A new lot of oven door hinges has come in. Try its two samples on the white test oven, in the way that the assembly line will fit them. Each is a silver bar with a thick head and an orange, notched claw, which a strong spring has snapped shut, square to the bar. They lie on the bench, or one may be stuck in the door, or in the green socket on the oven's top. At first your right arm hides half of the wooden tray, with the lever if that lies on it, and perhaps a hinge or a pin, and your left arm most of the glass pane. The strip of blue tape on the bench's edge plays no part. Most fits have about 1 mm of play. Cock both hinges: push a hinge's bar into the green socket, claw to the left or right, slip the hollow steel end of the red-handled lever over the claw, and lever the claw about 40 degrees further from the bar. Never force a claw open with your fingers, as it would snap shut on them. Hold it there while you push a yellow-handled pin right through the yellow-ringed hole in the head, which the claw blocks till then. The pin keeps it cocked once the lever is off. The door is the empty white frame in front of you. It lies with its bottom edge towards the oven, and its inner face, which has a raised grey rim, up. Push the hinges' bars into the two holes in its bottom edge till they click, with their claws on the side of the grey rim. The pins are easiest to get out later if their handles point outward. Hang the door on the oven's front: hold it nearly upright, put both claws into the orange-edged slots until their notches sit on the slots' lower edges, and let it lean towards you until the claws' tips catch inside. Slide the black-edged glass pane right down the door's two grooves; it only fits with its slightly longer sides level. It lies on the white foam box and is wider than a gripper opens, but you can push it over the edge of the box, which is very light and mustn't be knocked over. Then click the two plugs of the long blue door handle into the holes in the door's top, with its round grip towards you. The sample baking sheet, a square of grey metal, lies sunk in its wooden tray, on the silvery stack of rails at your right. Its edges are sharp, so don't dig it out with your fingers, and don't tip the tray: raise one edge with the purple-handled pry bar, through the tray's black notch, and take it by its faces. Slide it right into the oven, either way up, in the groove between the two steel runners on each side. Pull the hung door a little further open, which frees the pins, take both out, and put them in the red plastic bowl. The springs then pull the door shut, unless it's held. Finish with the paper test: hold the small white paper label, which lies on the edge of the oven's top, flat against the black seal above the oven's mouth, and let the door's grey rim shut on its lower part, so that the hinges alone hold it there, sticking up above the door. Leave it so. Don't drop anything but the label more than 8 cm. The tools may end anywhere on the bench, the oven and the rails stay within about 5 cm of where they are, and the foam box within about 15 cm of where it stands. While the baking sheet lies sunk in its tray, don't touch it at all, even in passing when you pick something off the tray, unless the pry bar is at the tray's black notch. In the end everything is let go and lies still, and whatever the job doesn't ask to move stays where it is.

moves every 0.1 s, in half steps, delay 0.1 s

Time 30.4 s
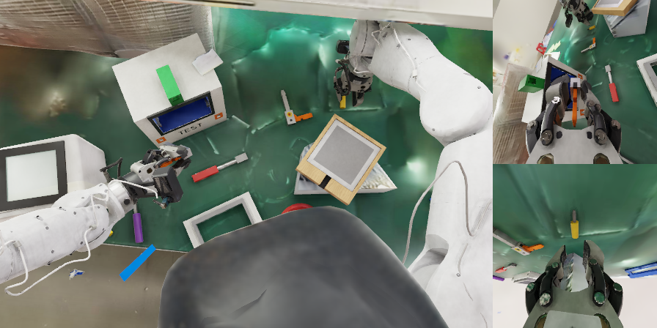C578 R571752343498599484600500492031e587643292 L467704294573533559526567431019e405611227

L509486498532522505490
L509488498532520505490
L511488499532520505490
L513488498534520506490e490528499
L511488499534518504490e485532493
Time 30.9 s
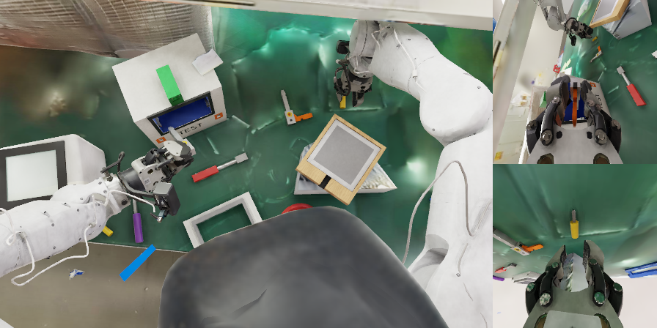C578 R571752343499599484600500492031e587643292 L471700293584519550508588453019e405616229

L505488504533514502490
L508490500535516502490
L511490499535518502490
L511492499535518502490e482544490
L508492500535516502490e477548485
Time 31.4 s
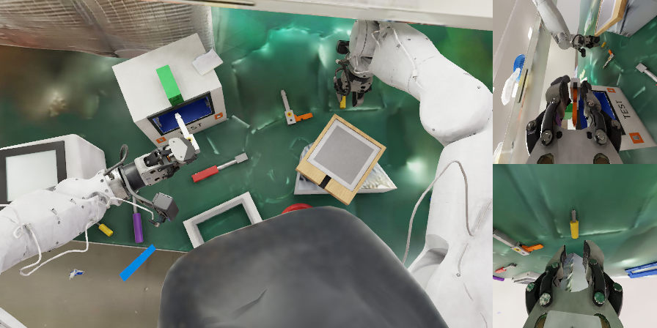C578 R571752343499599484600500492031e587643292 L474696293592507540500598482019e404622230

L497492511526506497490
L496496513513504498490
L495500509508504500490
L497498511508504500490e484530483
L497500510508504500490e480536477
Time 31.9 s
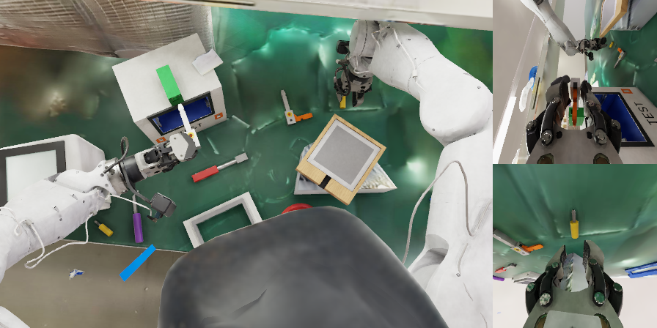C578 R571752343499599484600500492031e587643292 L474695295594502534499600496019e402629228

L492496514509500498490
L496500507
hold
hold
hold
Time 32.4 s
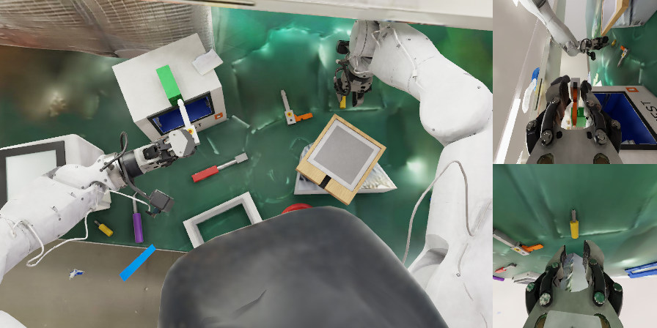C578 R571752343499599484600500492031e587643292 L473695297594500534500600500019e400634226

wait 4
L498498506501490498490
L496498513501482496490
L492498514499488498490e485516479
L489500516e484528476
L483496528
L484498531
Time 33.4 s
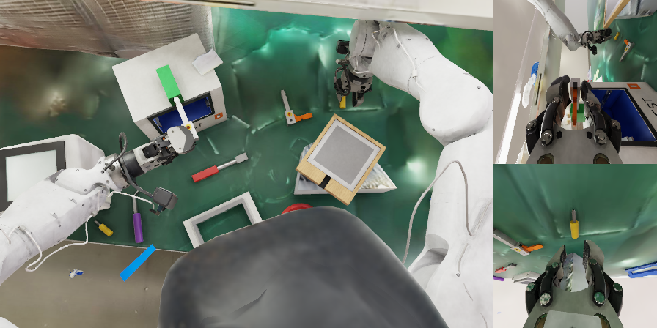C578 R571752343499599484600500492031e587643292 L471694300591499541501600500019e398636224

L483500537
L486500533e501534496
L487500529e498536491
L488498517
L492500514
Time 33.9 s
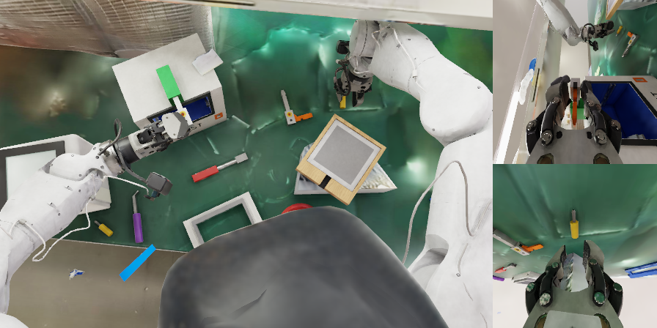C578 R571752343499599484600500492031e587643292 L468694308591498542502600501019e399642224

L492502514
L490500518
L492500514e501520496
L492500514e500522494
L492500514
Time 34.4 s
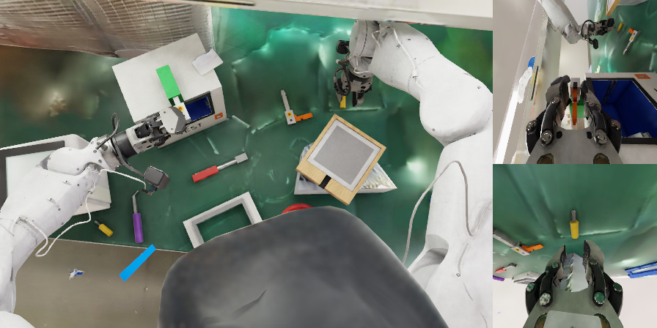C578 R571752343499599484600500492031e587643292 L467694310591499541501600500019e400644224

L492500512
L495500509
L496500505
hold
hold
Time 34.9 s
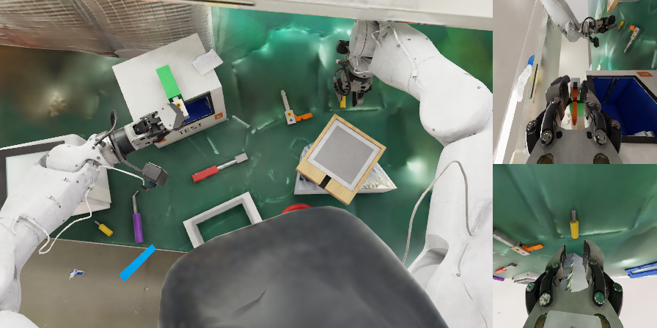C578 R571752343499599484600500492031e587643292 L466694312591498542501600501019e400646224

hold
L498500501501500498518
L498500501501500498518
L499500502500500500515
hold
hold
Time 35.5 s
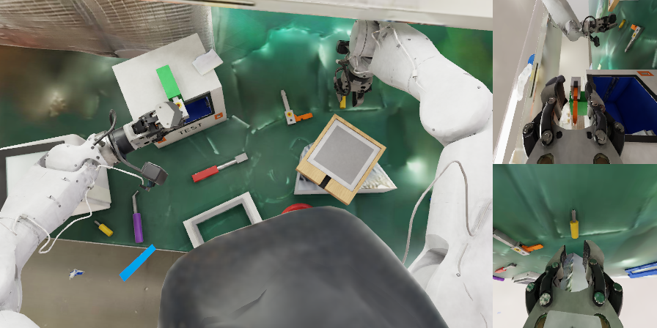C578 R571752343499599484600500492031e587643292 L466694313591498542502600501035e400646224

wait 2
L499502498
L495502496
L467502484
L441502474
L429502472
L435500472493492504500e466494448
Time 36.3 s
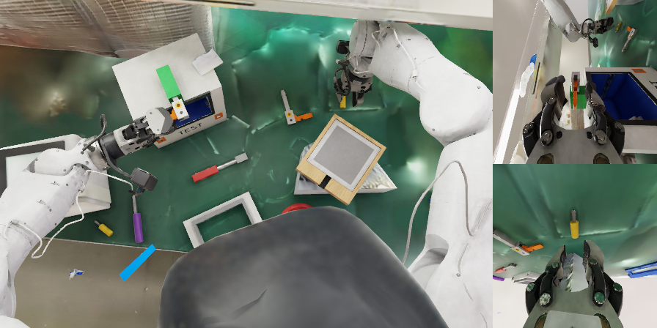C578 R571752343499599484600500492031e587643292 L458695308591498541502600500035e397645219

L438500469488486507500e459482435
L457496470481480509500
L480500471475480513500
L492498472473480513500
L493502475473478513500
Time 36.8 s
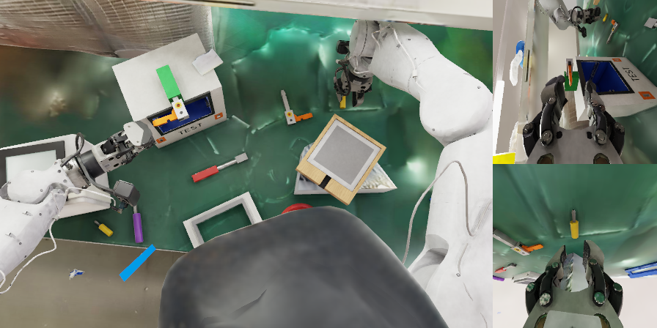C578 R571752343499599484600500492031e587643292 L449697302584515552494598483035e389639206

L497508476473476513500
L500512479473476513500
L506522481473478513500
L511526484474478511500
L515536486473478513505
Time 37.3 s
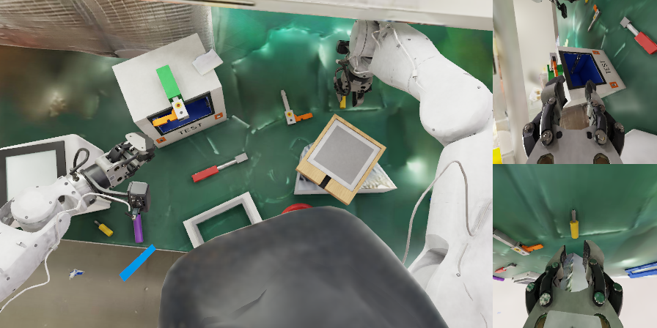C578 R571752343499599484600500492031e587643292 L448703297566542563489588454035e386631197

L518542489473478513505
L524548490473478513505
L530552492473480515500
L532554491474480517500
L533556493474480517500e514518550
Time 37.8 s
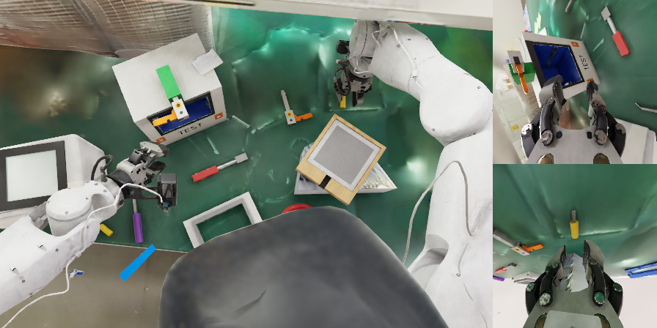C578 R571752343499599484600500492031e587643292 L452716295544565562490572431041e388630202

L534556489473480515500e519524554
L534552491475478515500
L532548491475478515500
L532544491475480515500
L525542495475478515500
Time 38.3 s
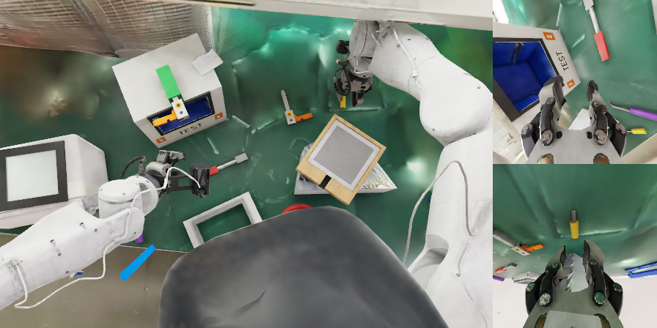C578 R571752343499599484600500492031e587643292 L458730293521584550497552414041e395635217

L525538495473478515500
L523536494473476515500
L521532498475476513500
L521532500475476513500
L518532501475476513500
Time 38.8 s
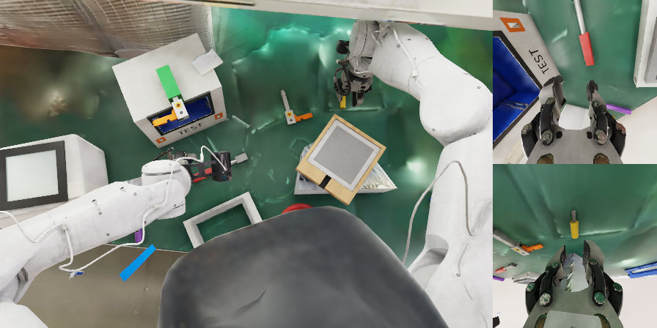C578 R571752343499599484600500492031e587643292 L463738291502595532510531406041e406639232

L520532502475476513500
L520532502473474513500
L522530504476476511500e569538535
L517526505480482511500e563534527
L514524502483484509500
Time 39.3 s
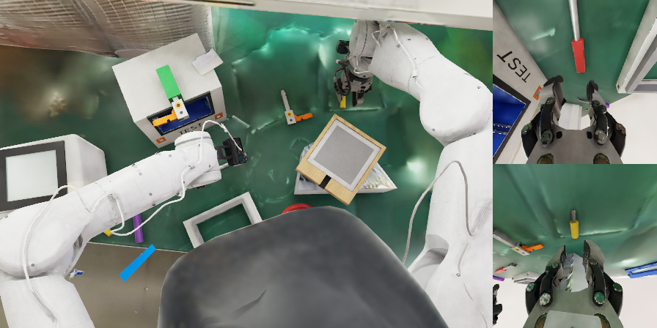C578 R571752343499599484600500492031e587643292 L467746291486599508528512405041e421646242

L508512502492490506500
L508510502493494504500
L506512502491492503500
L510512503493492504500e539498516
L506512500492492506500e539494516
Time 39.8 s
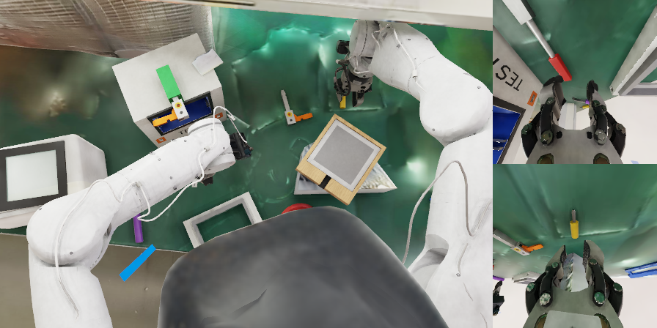C578 R571752343499599484600500492031e587643292 L470750291481598496536503407041e432650246

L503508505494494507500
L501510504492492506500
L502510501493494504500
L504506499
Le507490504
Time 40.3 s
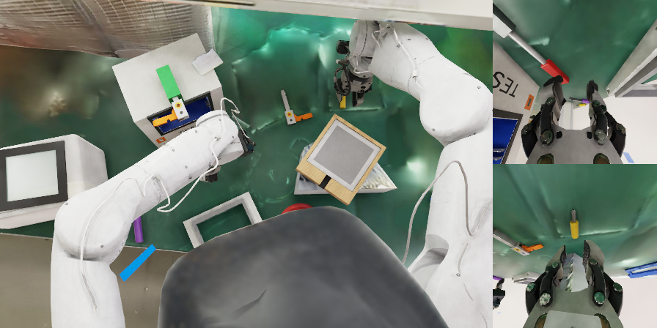C578 R571752343499599484600500492031e587643292 L470752292477597490540501408041e439651248

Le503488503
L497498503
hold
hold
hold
